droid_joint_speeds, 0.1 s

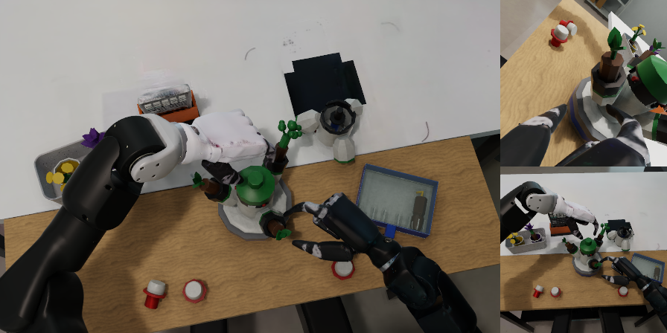R joints -12 -22 22 -11 -21 -7 11, 396 -43 77, 14 88 -45, 81 17 57, 46, tips 1 88 169, 0 151 180, -12 94 122, -29 102 125, -46 105 121. L joints -73 29 -46 19 4 -18 -52, 467 16 196, -23 -14 -96, 34 -94 5, 39, tips -3 102 158, -3 164 162, 11 110 106, 31 106 108, 49 108 108. Camera 181 63 1005, 34 -5 -94, -15 -99 0

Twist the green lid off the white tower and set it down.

[0.00, 0.00, 0.00, 0.00, 0.00, 0.00, 0.00, 0.45, 0.000, 0.000, 0.000, 0.000, 0.000, 0.000, 0.000, 0.000, 0.000, 0.000, 0.000, 0.000, 0.000, 0.000, 0.000, 0.10, -0.03, -0.06, -0.02, 0.10, -0.02, 0.13, 0.50, 0.000, 0.000, 0.000, 0.000, 0.000, 0.000, 0.000, 0.000, 0.000, 0.000, 0.000, 0.000, 0.000, 0.000, 0.000]
